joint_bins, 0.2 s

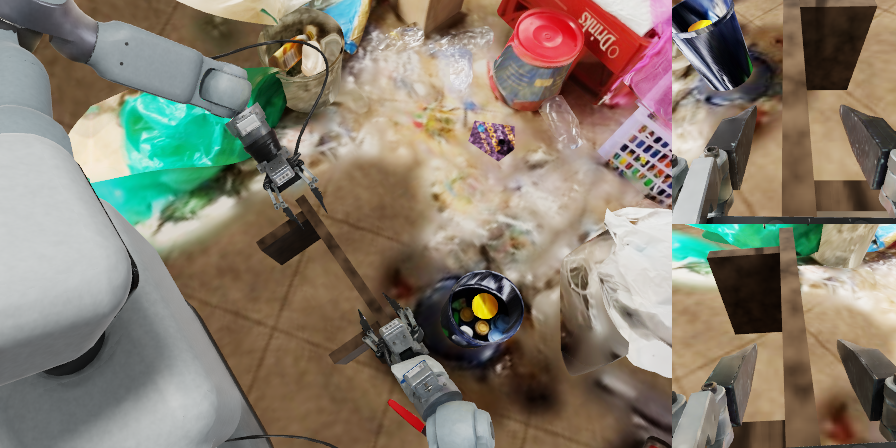R joints -17 29 -61 96 32 19 -30, 347 -63 267, 8 87 -49, 99 0 17, 55. L joints 20 -20 56 -91 -33 -27 38, 345 149 266, 9 -86 -49, -99 -1 -17, 55. Camera 170 -207 1371, 18 27 -95, 84 -54 0

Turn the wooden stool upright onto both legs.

127 133 127 124 127 128 130 138 129 123 129 131 130 128 125 139
